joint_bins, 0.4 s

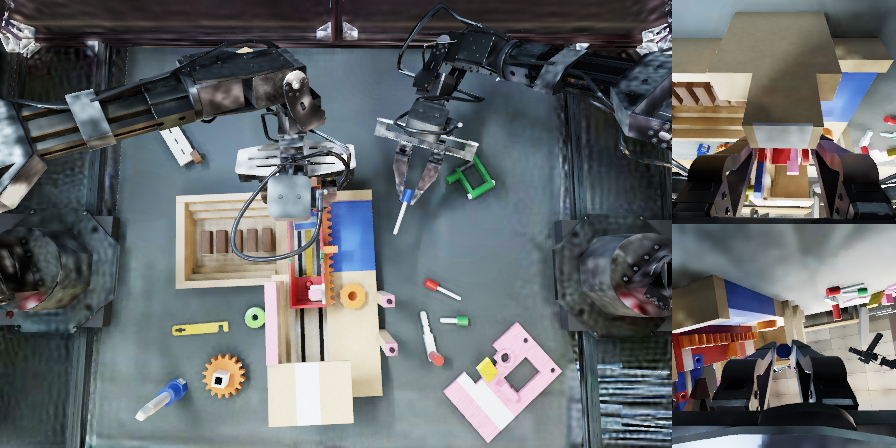R joints -47 33 9 53 95 -130, 128 -115 89, -89 24 -40, -32 -93 16, 13. L joints 27 25 -5 -30 86 119, 94 50 118, -55 -1 -84, 5 -100 -2, 44. Camera 0 1 699, 12 0 -99, 1 -100 0

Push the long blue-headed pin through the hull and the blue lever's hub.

128 117 155 160 108 157 0 128 128 128 128 128 128 138
